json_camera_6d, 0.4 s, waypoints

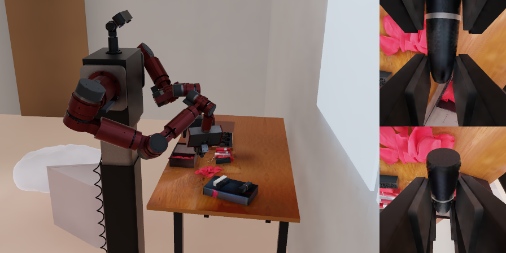R 50 109 1870, -12 65 75, -97 8 -22, 19. L 39 100 1916, 2 96 26, -97 8 -22, 17. Camera 867, 0 -94 -34
{"right": {"position": [0.050, 0.109, 1.870], "rotation": [0.207, 0.756, -0.621, -0.971, 0.083, -0.223], "gripper": 0.019}, "left": {"position": [0.039, 0.100, 1.916], "rotation": [0.238, 0.251, -0.938, -0.971, 0.081, -0.224], "gripper": 0.017}}

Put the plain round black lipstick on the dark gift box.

{"right": {"position": [0.050, 0.110, 1.869], "rotation": [0.206, 0.757, -0.620, -0.972, 0.085, -0.220], "gripper": 0.012}, "left": {"position": [0.039, 0.100, 1.915], "rotation": [0.240, 0.250, -0.938, -0.971, 0.081, -0.226], "gripper": 0.045}}
